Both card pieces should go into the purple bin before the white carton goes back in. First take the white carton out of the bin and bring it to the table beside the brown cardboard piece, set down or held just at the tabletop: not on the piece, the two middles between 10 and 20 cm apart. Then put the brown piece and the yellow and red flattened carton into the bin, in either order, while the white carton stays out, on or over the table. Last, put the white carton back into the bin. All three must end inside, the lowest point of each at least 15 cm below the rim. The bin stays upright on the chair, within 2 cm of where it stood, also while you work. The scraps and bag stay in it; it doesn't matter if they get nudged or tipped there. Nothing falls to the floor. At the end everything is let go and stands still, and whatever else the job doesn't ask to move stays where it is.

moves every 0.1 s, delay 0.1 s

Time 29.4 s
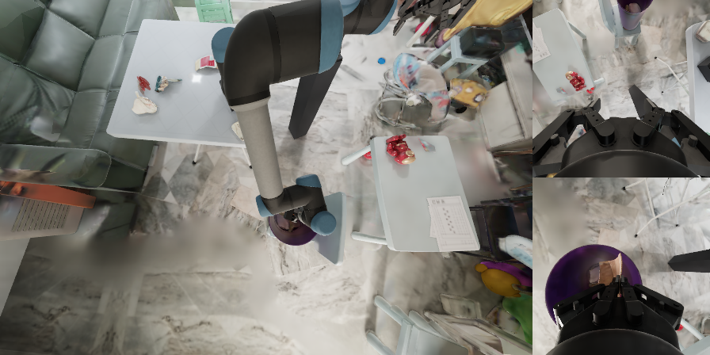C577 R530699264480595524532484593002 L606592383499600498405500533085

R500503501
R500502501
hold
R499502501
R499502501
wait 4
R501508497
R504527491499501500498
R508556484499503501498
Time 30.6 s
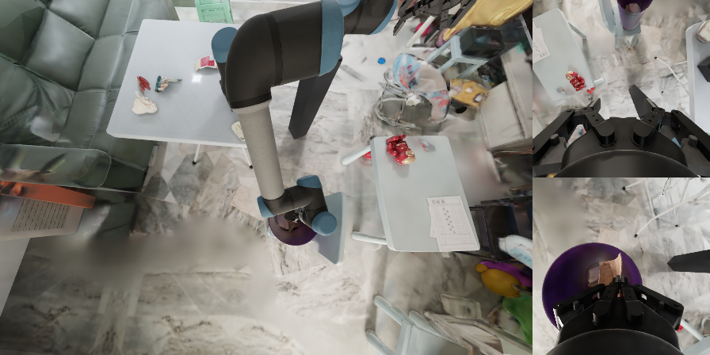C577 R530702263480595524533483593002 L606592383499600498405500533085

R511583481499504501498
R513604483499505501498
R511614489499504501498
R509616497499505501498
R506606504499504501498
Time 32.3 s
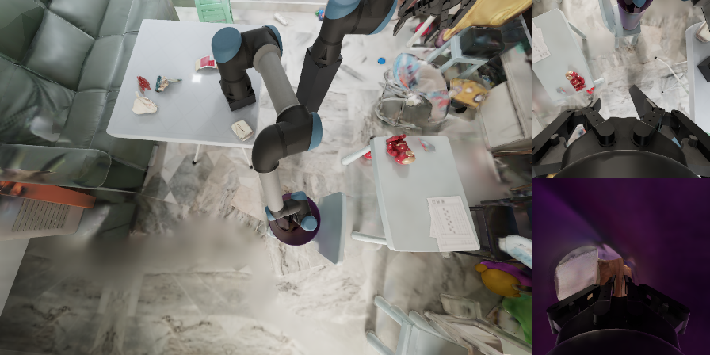C577 R535770260480595524542486590030 L606592383499600498405500533085

R500499499500500500540
R500499499500500500540
R500500500500500500531
R500500500500500500518
R500500500500500500506
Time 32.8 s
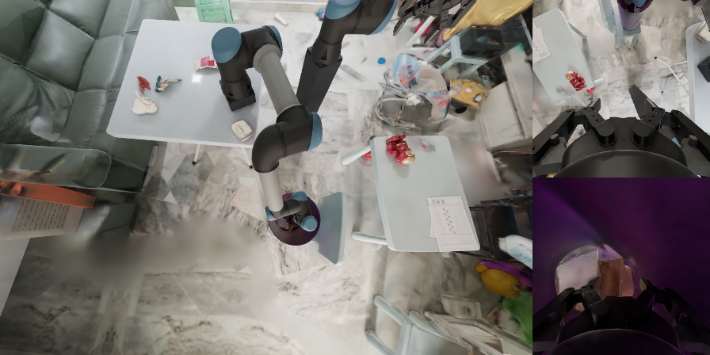C577 R535770260480595524542486590085 L606592383499600498405500533085

hold
hold
R500491499
R498467496
R495435495
R490407496
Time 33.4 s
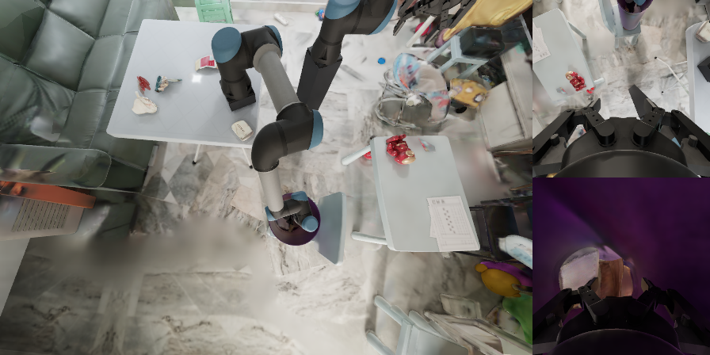C577 R535761259480595524542486589085 L606592383499600498405500533085

R487391501500499500500
R484388509
R483396516
R484417518
R489445513
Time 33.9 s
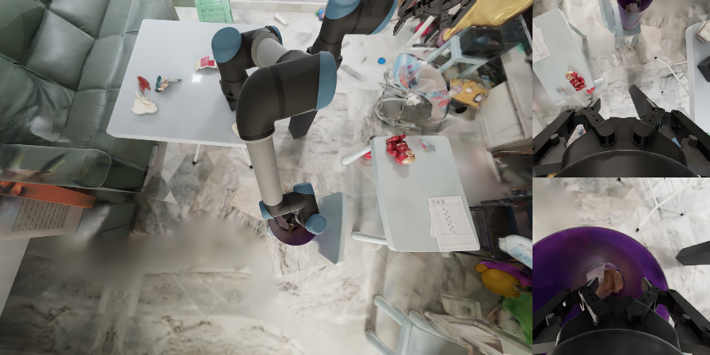C577 R528714264480595524542486590085 L606592383499600498405500533085

R494474506
R497493501
R499499499
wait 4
R504495503500498499500
R516486514499496499500
R533471532498492498500
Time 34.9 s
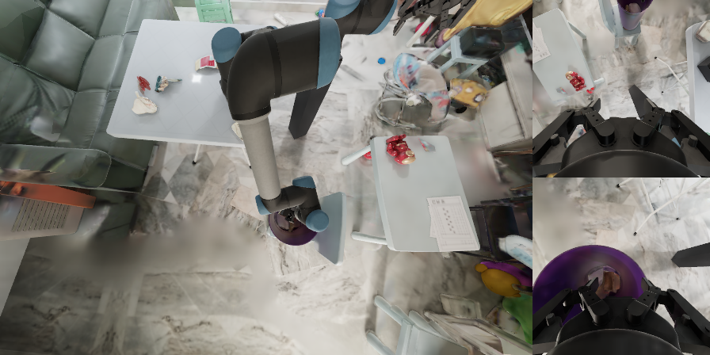C577 R528708267480595524540486591085 L606592383499600498405500533085

R550457552497488497500
R560445572497484496500
R564439592496480495500
R561435613496478494500
R552436629496476493500
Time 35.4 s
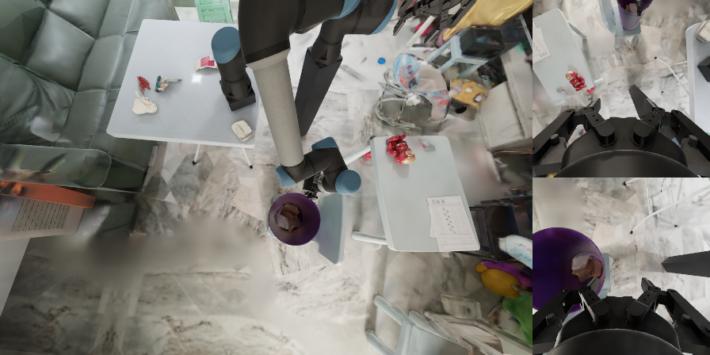C577 R553685301481597514515489598085 L606592383499600498405500533085

R531458587498484496500
R521462594498483496500
R511463610498481495500
R508467599498483495500
R496473596498483494500
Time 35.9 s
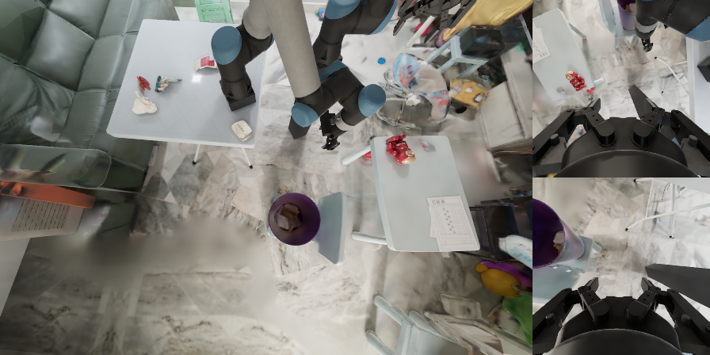C577 R562665352486599505484493598085 L606592383499600498405500533085

R484477603498481494500
R468475639498474492500
R458483623499476493500
R451492606500478493500
R450498587500481494500
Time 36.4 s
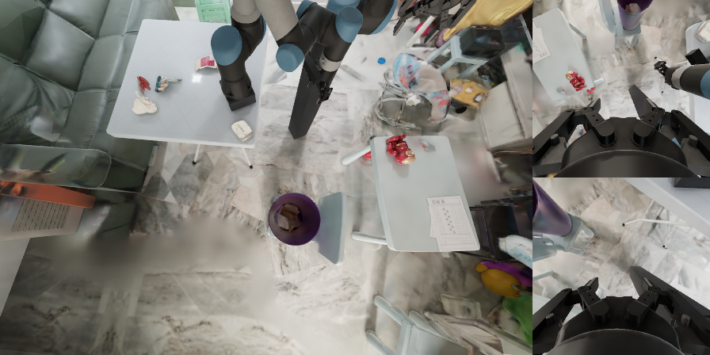C577 R548658399495600501454497589085 L606592383499600498405500533085

R455503568500484495500
R464504548500488497500
R477504529500492498500
R489502512500496499500
R497501504
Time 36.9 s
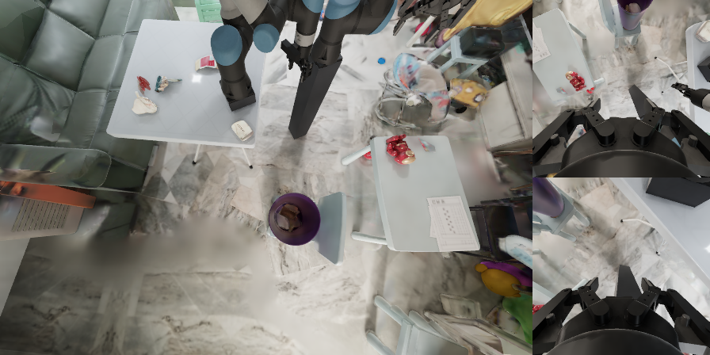C577 R533659419500600500439500579085 L606592383499600498405500533085

hold
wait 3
R500501502
R499500507500497500500
R498500514500494500500
R497499521500491500500
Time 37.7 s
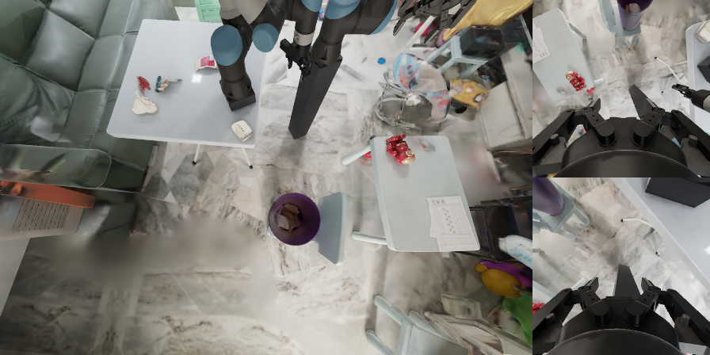C577 R533659421500600500436500577085 L606592383499600498405500533085

R495498528501488500500
R493498535501485500500
R490497541501482500500
R487497546500480500500
R482496550500477500500
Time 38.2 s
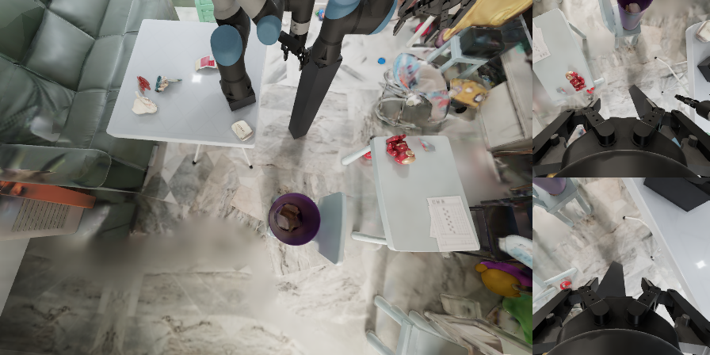C577 R529658437500600501420499560085 L606592383499600498405500533085

R476496553500475500500
R470495555501473501500
R463495556501472501500
R457494556501470500500
R449494554501469500500
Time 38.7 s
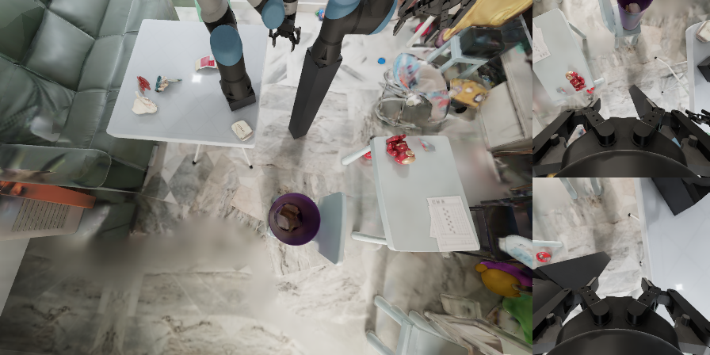C577 R512656464498600501402498517085 L606592383499600498405500533085

R443494551501468500500
R437494547501467501500
R431494542500466500500
R426493536500466501500
R422493529500466500500
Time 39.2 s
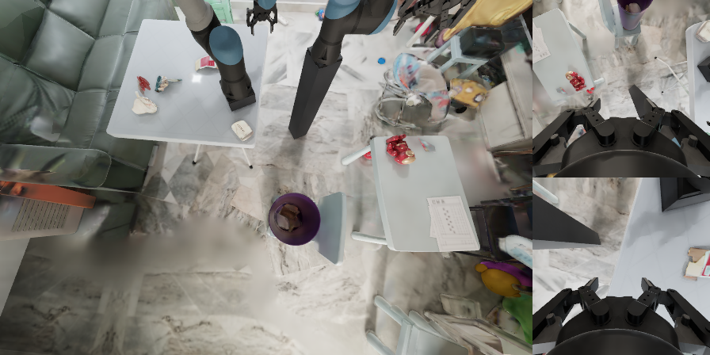C577 R481654483496600500406497466085 L606592383499600498405500533085

R420494520501466501500
R418494512501466501500
R418494504501467501500
R419493497500467501500
R422493490500468501500
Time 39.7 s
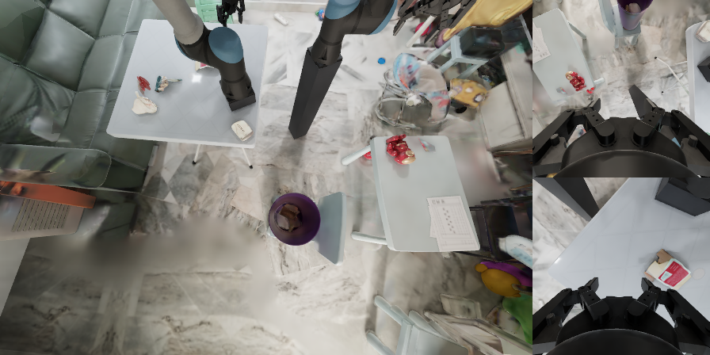C577 R448652486495600499432496427085 L606592383499600498405500533085

R426493484500469501500
R430494478500471501500
R435495473500472501500
R441495470500474501500
R448495469501475500500
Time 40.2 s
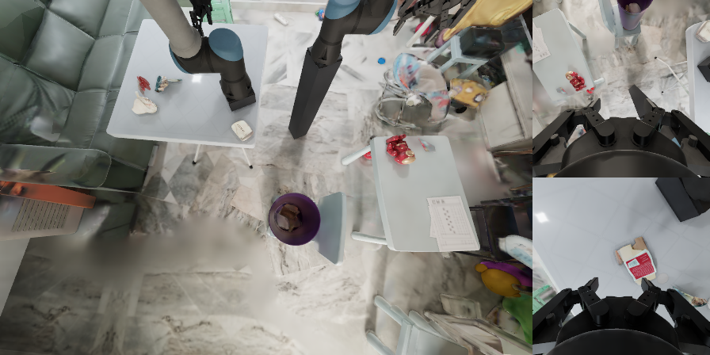C577 R417650475494600496471494404085 L606592383499600498405500533085

R454494469501478500500
R460495469500480500500
R467495471500483501500
R473496475500485501500
R480497480500488501500
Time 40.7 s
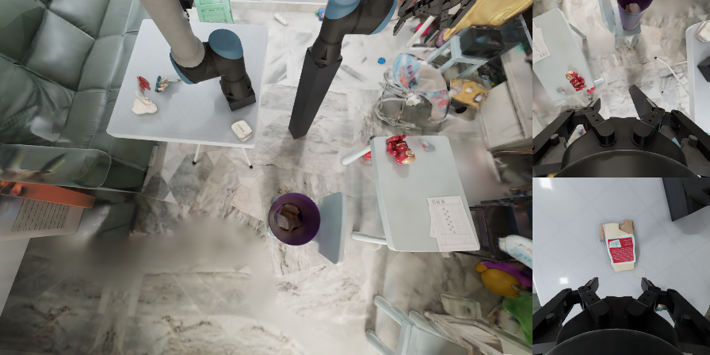C577 R400648462495600495501495400085 L606592383499600498405500533085

R485498485500491500500
R491499491500495500500
R496499496
hold
hold
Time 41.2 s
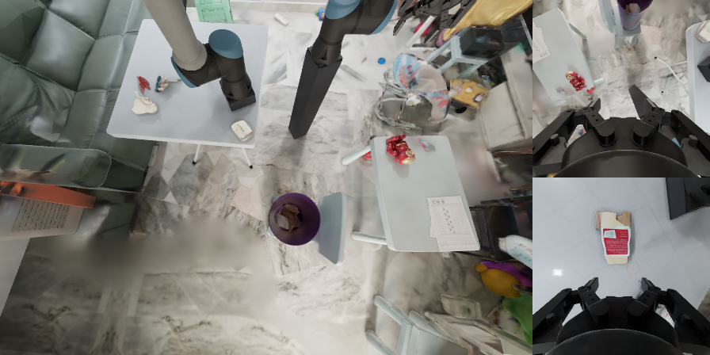C577 R396648457495600494509495401085 L606592383499600498405500533085

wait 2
R499505501
R499518503500499500500
R499535503500498500500
R500545501
R501543498500498500500
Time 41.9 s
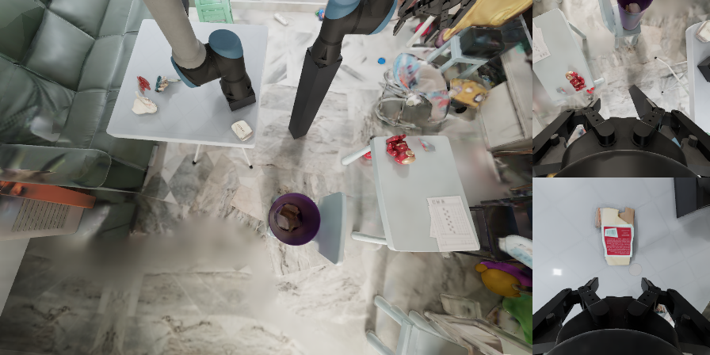C577 R396658458495600494511495401085 L606592383499600498405500533085

R502531496
R501515497
R501505498
hold
hold
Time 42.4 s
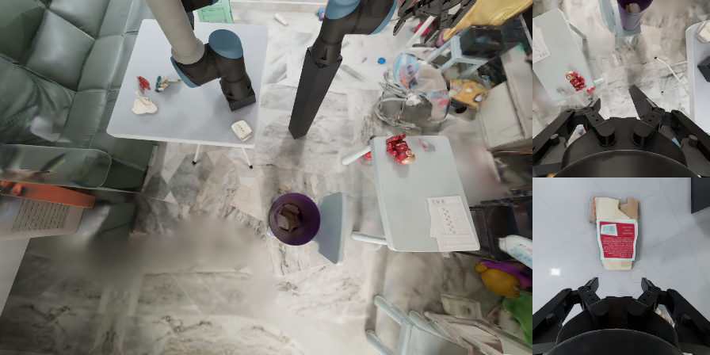C577 R396665457495600494512495401085 L606592383499600498405500533085

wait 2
R501505501
R504516504
R508530506500502500500
R511538506500504500500
R512536504500505500500
R509525501499503500500
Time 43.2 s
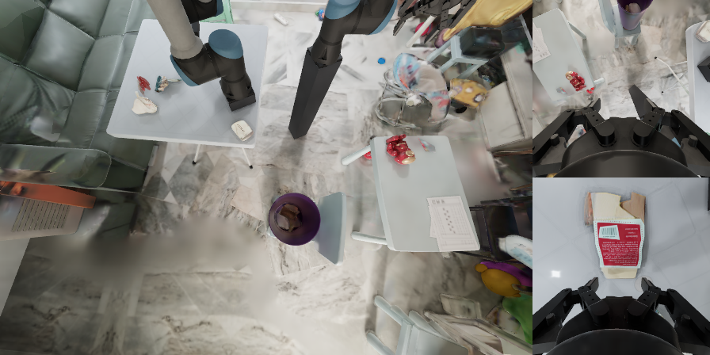C577 R400678460495600495508495400085 L606592383499600498405500533085

R505512500
R501503500
hold
hold
hold
R500500500500500500460
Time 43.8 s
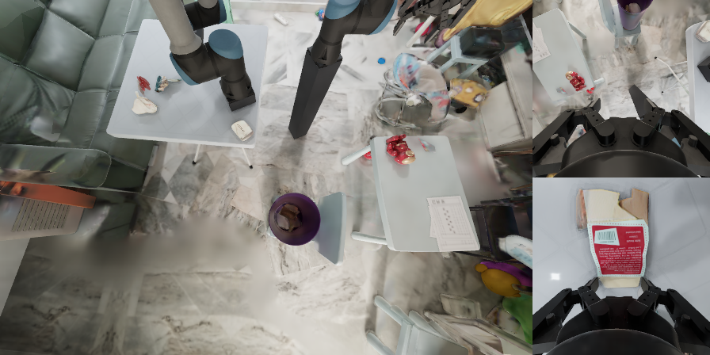C577 R400680459495600494507494400083 L606592383499600498405500533085

R500500500500500500460
R500500500500500500460
R500500500500500500460
R500494500500500500460
R500488500500500500460
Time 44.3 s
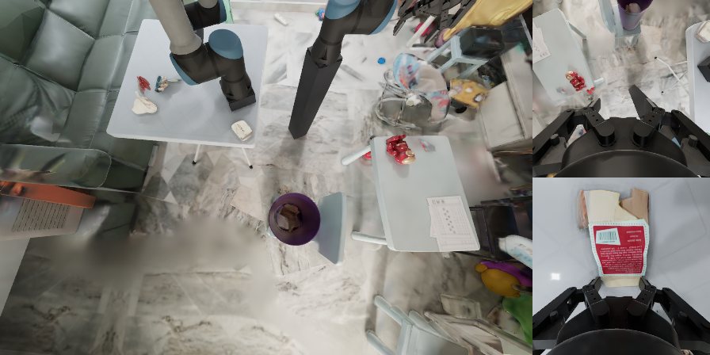C577 R400679459495600494507494400074 L606592383499600498405500533085

R500483500
R500483501
R500487501
R500493502
R500498501
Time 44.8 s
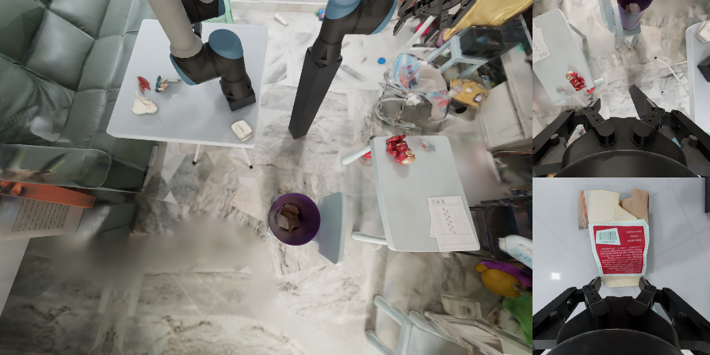C577 R401674459495600494507494400074 L606592383499600498405500533085

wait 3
R501499502
R505499506500503500490
R510498512500506500490
R517498518500510500490
R524497524501512500490
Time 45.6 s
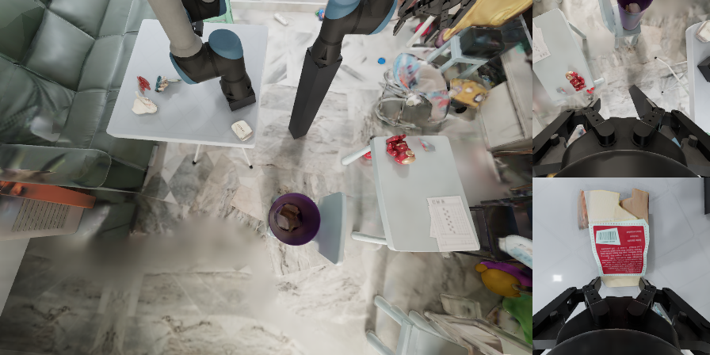C577 R404673463495600494501494400074 L606592383499600498405500533085

R531496528501515499490
R538495530500518499490
R545495531500521499490
R552495531500524500490
R559495530501525499490
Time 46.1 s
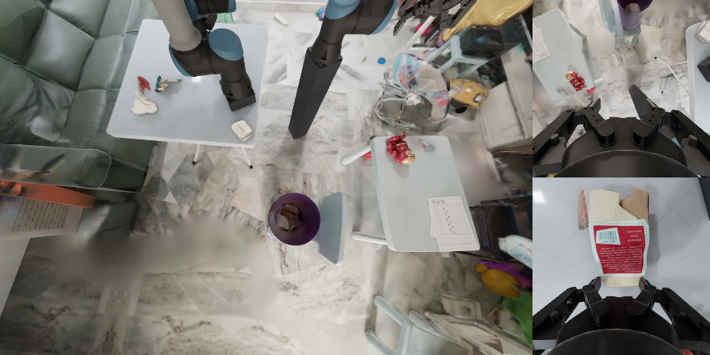C577 R424671478494600497469495405074 L606592383499600498405500533085

R566494526500527499490
R572494522500528499490
R577493516500530499490
R580493509500531499490
R583493502500532499490
